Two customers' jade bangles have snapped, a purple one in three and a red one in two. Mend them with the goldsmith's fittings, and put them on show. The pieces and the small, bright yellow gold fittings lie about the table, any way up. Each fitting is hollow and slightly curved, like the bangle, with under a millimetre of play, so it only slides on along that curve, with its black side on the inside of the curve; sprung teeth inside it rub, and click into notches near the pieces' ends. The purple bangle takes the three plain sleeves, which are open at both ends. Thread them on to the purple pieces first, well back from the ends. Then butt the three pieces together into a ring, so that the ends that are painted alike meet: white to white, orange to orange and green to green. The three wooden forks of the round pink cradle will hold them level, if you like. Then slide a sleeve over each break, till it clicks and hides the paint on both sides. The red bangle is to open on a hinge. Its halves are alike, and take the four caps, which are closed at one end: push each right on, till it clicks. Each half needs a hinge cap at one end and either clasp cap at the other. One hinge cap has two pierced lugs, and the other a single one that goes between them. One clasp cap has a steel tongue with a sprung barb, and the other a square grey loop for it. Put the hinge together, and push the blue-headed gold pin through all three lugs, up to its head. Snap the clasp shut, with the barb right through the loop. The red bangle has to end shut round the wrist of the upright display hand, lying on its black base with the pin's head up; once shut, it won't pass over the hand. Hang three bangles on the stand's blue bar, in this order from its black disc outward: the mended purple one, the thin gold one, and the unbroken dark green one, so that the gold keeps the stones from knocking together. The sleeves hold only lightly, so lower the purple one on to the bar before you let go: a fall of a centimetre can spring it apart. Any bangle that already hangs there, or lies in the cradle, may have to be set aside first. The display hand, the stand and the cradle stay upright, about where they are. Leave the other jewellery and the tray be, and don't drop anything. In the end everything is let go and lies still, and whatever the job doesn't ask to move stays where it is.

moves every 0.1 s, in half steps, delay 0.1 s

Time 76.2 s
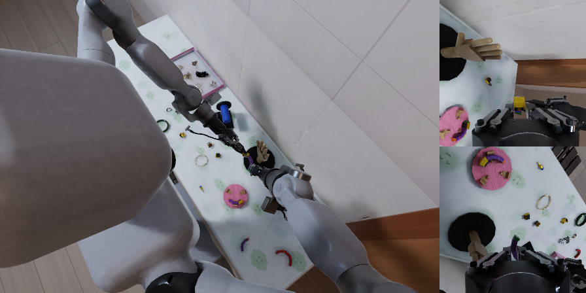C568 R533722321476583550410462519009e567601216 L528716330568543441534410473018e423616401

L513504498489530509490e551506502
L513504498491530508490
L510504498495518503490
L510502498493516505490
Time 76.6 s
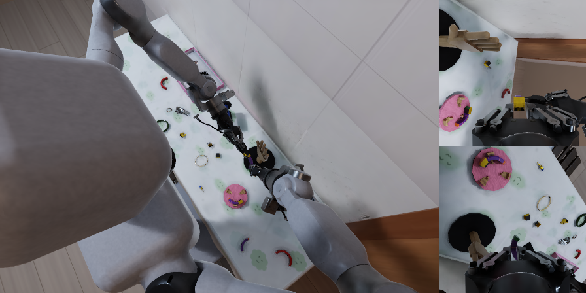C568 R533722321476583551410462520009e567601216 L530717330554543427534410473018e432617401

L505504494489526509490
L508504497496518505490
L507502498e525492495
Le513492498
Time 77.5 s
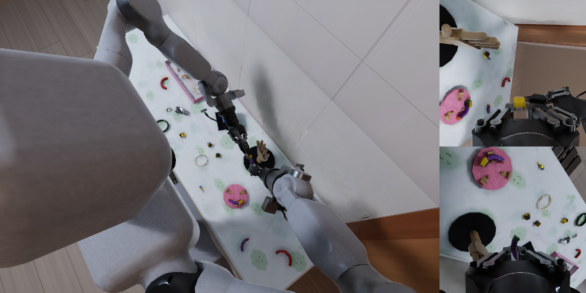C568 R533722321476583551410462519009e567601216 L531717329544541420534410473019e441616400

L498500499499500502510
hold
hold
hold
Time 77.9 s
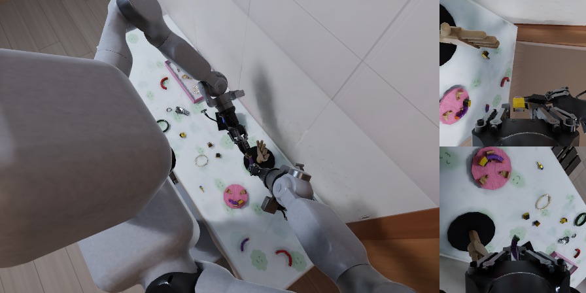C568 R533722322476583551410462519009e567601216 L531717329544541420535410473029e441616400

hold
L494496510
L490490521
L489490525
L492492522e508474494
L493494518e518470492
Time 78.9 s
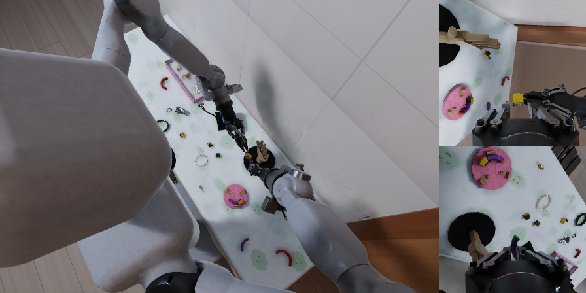C568 R533722321476583551410462519009e567601216 L528714334543541420535410473029e442611399

L495496512e526472488
L494500510
L495500509
L499500504
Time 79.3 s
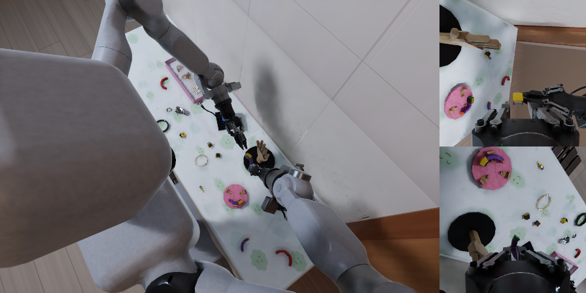C568 R533722321476583551410462519009e567601216 L527713335543541420535410473029e444607398

Le512490495
Le512490495
hold
R499526492494500495492e504504517
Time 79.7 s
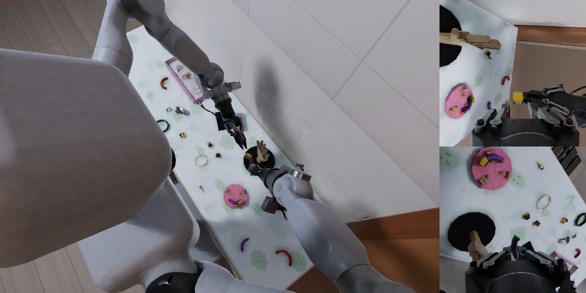C568 R533722321476583551410462519009e567602219 L527713336543541420535410473029e445607397

R499588467483496483492e513516561
R491652434470488471492e518536611
R482680411465480461492e514558642
R475664415470476461492e502572647
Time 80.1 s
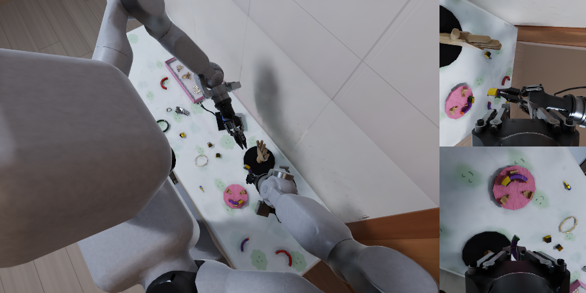C568 R534748311492594534402486517009e569607235 L527713336544541420535410473029e445607397

R469626428479478469492e492572623
R476574458487484481492e490550579
R487530481495494493492e495522530
R498506499
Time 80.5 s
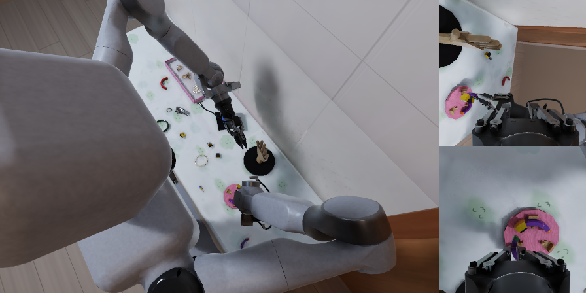C568 R530765302504597524400503507009e568617254 L527713336544541420535410473029e445607397

hold
hold
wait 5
R497504503498486499492
R498508506498474499492
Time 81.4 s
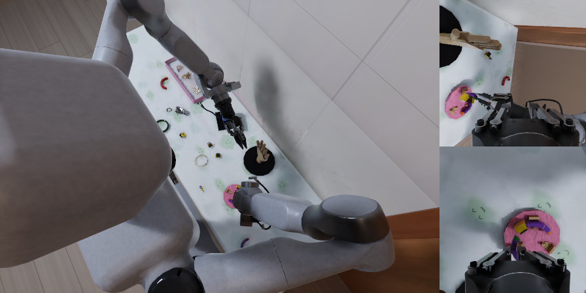C568 R529765301503597524400503503009e568617255 L527713336544541420535410473029e445607397

R502506507498476499492
R506508502498488499492e504510490
R503510503e509520481
R500512503
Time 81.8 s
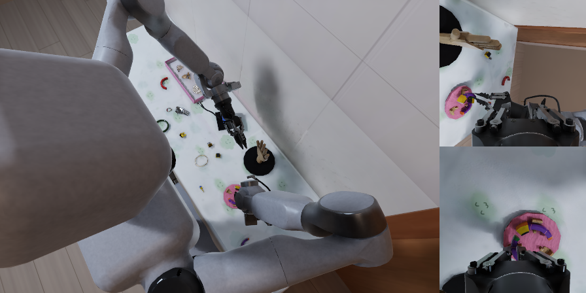C568 R529767302501597523400503492009e568618256 L527713336544541420535410473029e445607397

R500506506
R500506503
R500510503
R500508503e506520484
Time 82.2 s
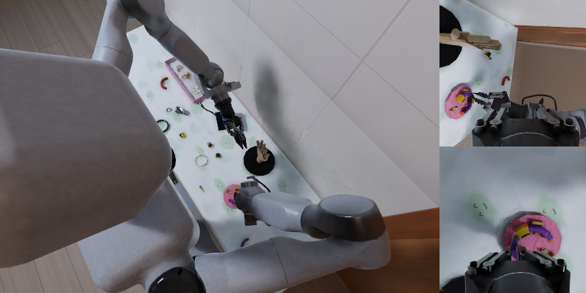C568 R529769302501597524400503492009e568621254 L527713336544541420535410473029e445607397

R500506503e507520482
R500506503
R500506503
R499506502
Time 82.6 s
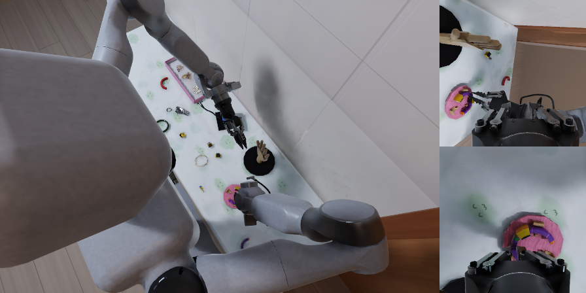C568 R529770302501597524400503492009e569623253 L527713336544541420535410473029e445607397

R500500500
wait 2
R500496500
R500494500
R500496500
R500498497500514500492
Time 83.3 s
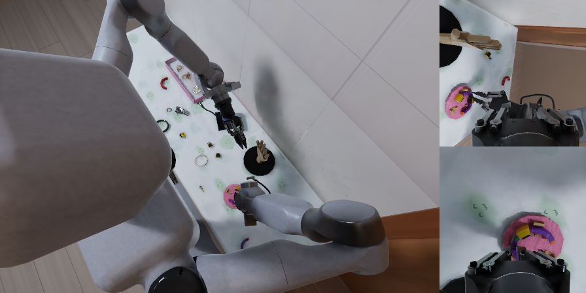C568 R529770302501597524400503492009e569623252 L527713336544541420535410473029e445607397

R498498496500526500492
R496500499500516500492
R495498503
R497498503
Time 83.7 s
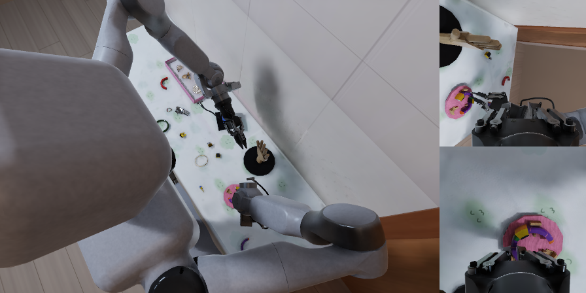C568 R529770301505597523400504503009e569625251 L527713336544541420535410473029e445607397

hold
hold
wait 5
R500500500500500500514 L500500500500500500511
R500500500500500500508 L500500500500500500511
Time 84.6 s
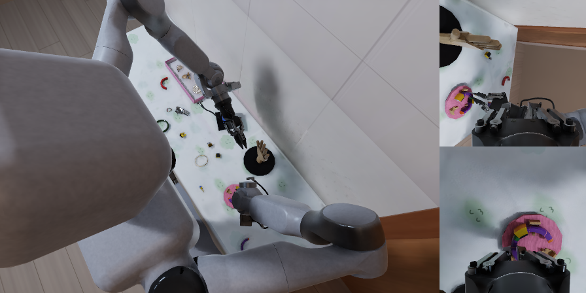C568 R529770301504597523400504503010e569625251 L527713336544541420535410473032e445607397

R500500500500500500505 L500500500500500500508
hold
hold
hold
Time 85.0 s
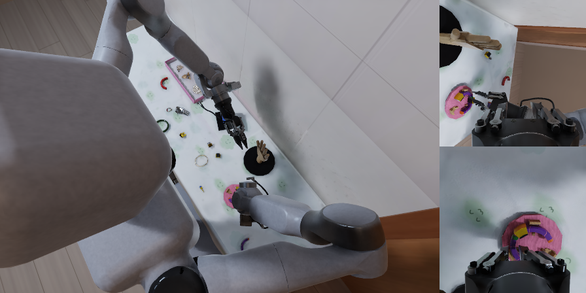C568 R529770301504597523400504503016e569624250 L527713336544541420535410473039e445607397

hold
R500484497
R498468493
R501474496
R501480496 Le525482490
R501478496 Le532480488
